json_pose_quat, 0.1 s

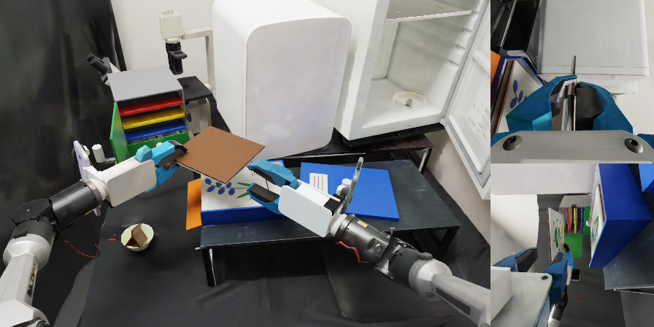R 324 -48 285, 75 66 4, 3 2 -100, 43. L 429 101 290, 72 -69 -3, 2 -2 100, 5. Camera -219 32 744, 79 -9 -61, -12 -99 -1
{"right": {"position": [0.324, -0.048, 0.285], "rotation": [0.656, -0.633, 0.286, -0.296], "gripper": 0.043}, "left": {"position": [0.429, 0.101, 0.290], "rotation": [0.640, 0.662, 0.280, 0.273], "gripper": 0.005}}

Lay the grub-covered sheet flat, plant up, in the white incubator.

{"right": {"position": [0.332, -0.045, 0.287], "rotation": [0.660, -0.646, 0.265, -0.278], "gripper": 0.044}, "left": {"position": [0.429, 0.101, 0.289], "gripper": 0.000}}
